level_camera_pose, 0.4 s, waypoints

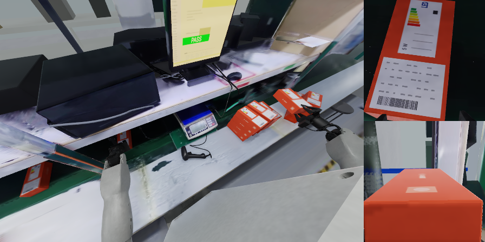R 745 480 449, -41 -1 91, 1 -100 -1, 53. L -427 676 296, -38 62 68, 87 0 49, 48. Base. Head -29 54. Camera 791, 0 81 59, 100 0 0
R686620362459499591501400499053 L393669324462562568587500549048 B500500500 E500500

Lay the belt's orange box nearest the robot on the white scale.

R686622363458498591501400498040 L393669324462562569587500549050
